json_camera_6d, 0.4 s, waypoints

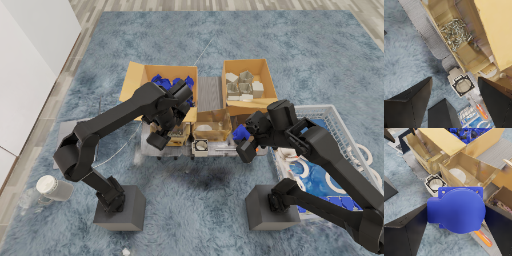R 171 27 709, -53 -1 85, 66 -63 41, 59. L -69 12 769, 12 38 92, 52 -81 27, 56. Camera 822, 0 -55 -84
{"right": {"position": [0.171, 0.027, 0.709], "rotation": [-0.526, -0.779, -0.340, 0.661, -0.627, 0.413], "gripper": 0.059}, "left": {"position": [-0.069, 0.012, 0.769], "rotation": [-0.845, -0.446, 0.293, 0.521, -0.809, 0.270], "gripper": 0.056}}

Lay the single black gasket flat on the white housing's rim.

{"right": {"position": [0.171, 0.026, 0.708], "rotation": [-0.526, -0.780, -0.339, 0.661, -0.626, 0.413], "gripper": 0.048}, "left": {"position": [-0.110, -0.003, 0.751], "rotation": [-0.716, -0.598, 0.361, 0.672, -0.729, 0.127], "gripper": 0.056}}
